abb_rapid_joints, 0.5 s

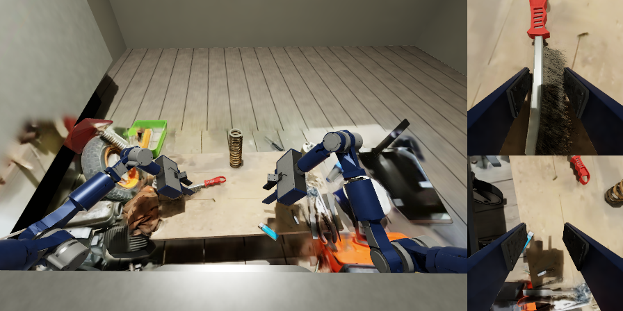R joints -65 87 78 -92 32 105 -61, 493 -122 158, 6 42 -91, 99 -12 1, 49. L joints -117 -86 122 -65 -39 66 50, 594 188 35, 16 -47 -87, -95 -32 0, 43. Torso joints 113. Base. Camera 118 -2 781, 67 0 -74, 1 -100 0
T_ROB_R: MoveAbsJ [-65.2,87.1,78.1,-91.9,32.3,104.8,-61.4], vmax, fine, tool0;
T_ROB_R: g_MoveTo 49.0;
T_ROB_L: MoveAbsJ [-117.0,-86.3,121.8,-64.7,-39.4,66.1,50.5], vmax, fine, tool0;
T_ROB_L: g_MoveTo 43.2;
Set_torso [112.7];
Set_base [0.0,0.0,0.0];

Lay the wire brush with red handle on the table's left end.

T_ROB_R: g_MoveTo 48.0;
T_ROB_L: MoveAbsJ [-117.1,-87.0,121.8,-62.2,-39.4,64.5,51.6], vmax, fine, tool0;
T_ROB_L: g_MoveTo 0.0;
Set_base [0.0,-0.1,0.0];
